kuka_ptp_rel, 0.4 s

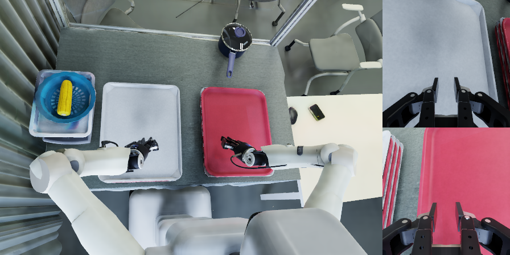R joints -83 -38 134 -108 -56 23 -29, 400 -174 114, 58 26 -77, -2 -94 -34, 29. L joints -79 40 -130 -108 55 23 27, 399 172 110, 57 -29 -77, -1 -94 34, 30. Camera 151 201 1140, 28 -20 -94, -5 -98 19

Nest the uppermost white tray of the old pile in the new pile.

R: PTP_REL {A1 2.37, A2 8.67, A3 -5.56, A4 0.84, A5 -7.61, A6 5.89, A7 -5.18}
R: GRIP(30.0)
L: PTP_REL {A1 -2.01, A2 7.81, A3 -4.66, A4 2.38, A5 -7.03, A6 -7.27, A7 -6.14}
L: GRIP(30.3)
